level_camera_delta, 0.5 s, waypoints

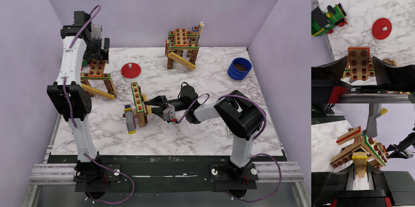R -33 722 375, -98 3 -20, -15 -80 59, 31. L -276 651 601, 2 87 50, 100 0 -5, 82. Camera 848, 0 88 48, 100 0 0

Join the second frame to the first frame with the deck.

R500500500500500500489 L500502499500500499458
